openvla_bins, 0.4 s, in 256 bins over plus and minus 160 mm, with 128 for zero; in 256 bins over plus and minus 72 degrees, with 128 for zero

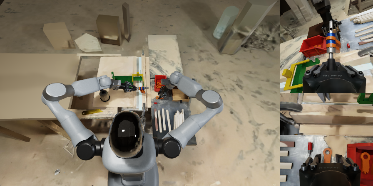R 170 30 1368, -35 48 81, -2 -86 50, 41. L -30 -35 1270, 77 14 62, -5 99 -15, 20. Camera 1215, 2 -51 -86

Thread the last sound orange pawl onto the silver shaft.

125 133 135 127 128 128 30 128 128 128 128 128 128 0
